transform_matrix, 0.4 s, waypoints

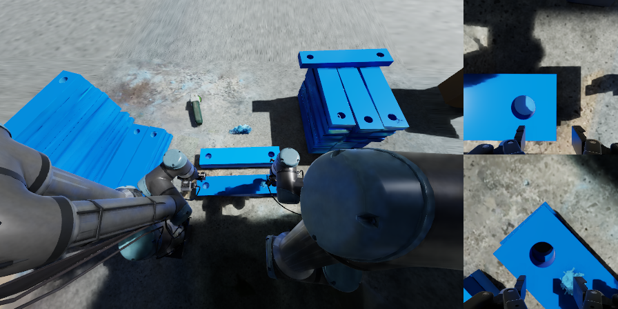R 319 -167 133, 0 1 -100, -80 60 0, 56. L 271 244 152, 0 0 -100, -13 99 0, 55. Camera 84 -10 968, 40 9 -91, 10 -99 -5
right matrix: -0.602 -0.799 0.004 0.319 -0.799 0.602 0.005 -0.167 -0.007 0.000 -1.000 0.133; gripper: 0.056
left matrix: -0.991 -0.134 0.000 0.271 -0.134 0.991 -0.001 0.244 0.001 -0.001 -1.000 0.152; gripper: 0.055

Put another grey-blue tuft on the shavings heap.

right matrix: -0.083 -0.997 0.003 0.299 -0.997 0.083 0.007 -0.129 -0.007 -0.002 -1.000 0.117
left matrix: -0.991 -0.134 0.000 0.271 -0.134 0.991 -0.002 0.244 0.000 -0.002 -1.000 0.152; gripper: 0.056
